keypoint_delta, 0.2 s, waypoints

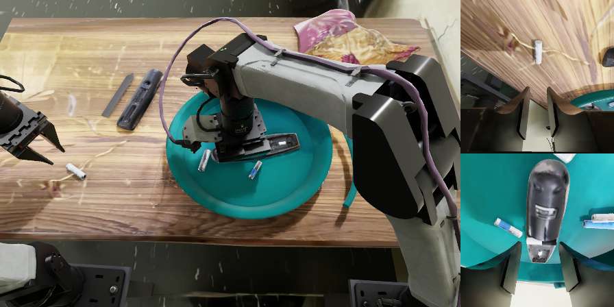R 39 557 290, 2 100 -5, -23 6 97, 57. L -362 497 246, 0 100 0, 55 0 84, 26. Camera 599, -2 90 44, 100 2 0

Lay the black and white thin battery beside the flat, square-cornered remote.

R498497500499502507501500498 L500500500503500503498500496
